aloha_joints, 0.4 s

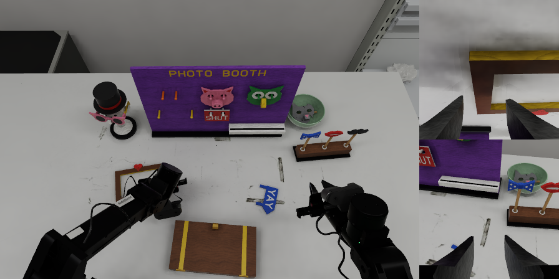R joints 10 47 52 -38 -3 -1, 268 -263 206, 85 16 -50, 19 -98 0, 29. L joints -32 91 53 -21 -26 145, 353 174 26, 59 12 -80, -20 98 -1, 37. Camera 5 0 908, 49 1 -87, 1 -100 -1
[-0.565, 1.594, 0.933, -0.360, -0.450, 2.528, 0.43, 0.171, 0.815, 0.915, -0.668, -0.046, -0.019, 0.33]

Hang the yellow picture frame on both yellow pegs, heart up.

[-0.551, 1.638, 0.927, -0.304, -0.443, 2.543, 0.41, 0.171, 0.815, 0.915, -0.668, -0.046, -0.019, 0.34]
